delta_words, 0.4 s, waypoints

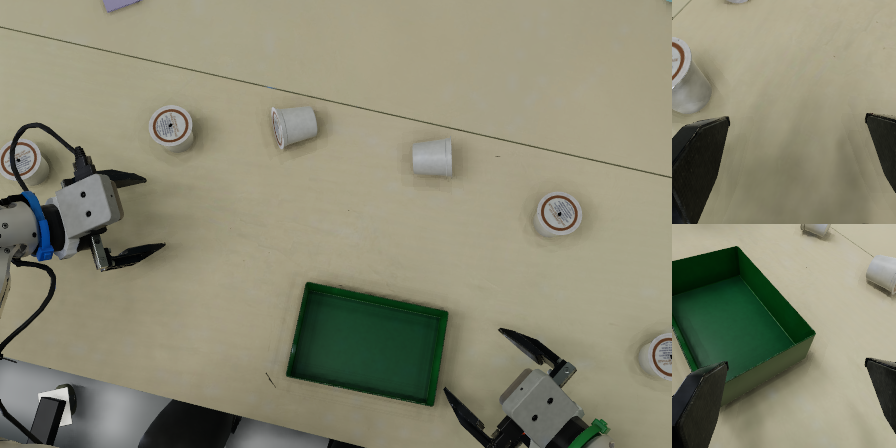R 148 761 38, -61 45 65, 69 -9 72, 80. L -214 796 209, 73 61 30, 31 10 -94, 74. Camera 846, 0 97 24, 100 0 0

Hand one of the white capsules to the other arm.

L up 38 away 92 tipnear 7 ccw 18 tipright 1 close 1
